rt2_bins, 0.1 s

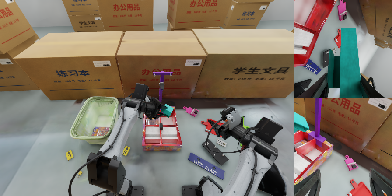R 260 -261 313, 88 34 -33, 44 -85 29, 71. L 336 -14 282, 26 -77 -59, 45 -44 77, 40. Camera -71 69 822, 68 1 -73, -1 -100 -2

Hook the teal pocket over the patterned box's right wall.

0 131 135 129 124 121 140 74 128 131 131 117 136 128 181
